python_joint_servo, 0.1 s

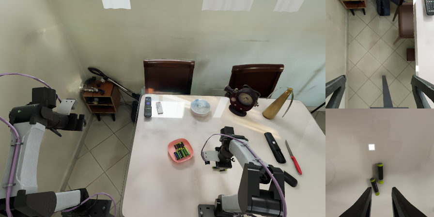R joints -6 83 46 -53 0 -94, 220 -333 60, 1 -1 -100, 100 -3 1, 26. L joints 12 74 90 -78 5 12, 277 356 305, 48 1 -88, -1 -100 -2, 90. Camera -109 -49 885, 64 2 -76, 4 -100 0
right.servo_j([-0.102, 1.444, 0.811, -0.931, 0.002, -1.647])
right.gripper.move(0.026)
left.servo_j([0.218, 1.290, 1.576, -1.359, 0.094, 0.212])
left.gripper.move(0.090)

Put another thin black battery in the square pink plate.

right.servo_j([-0.100, 1.445, 0.806, -0.925, 0.002, -1.648])
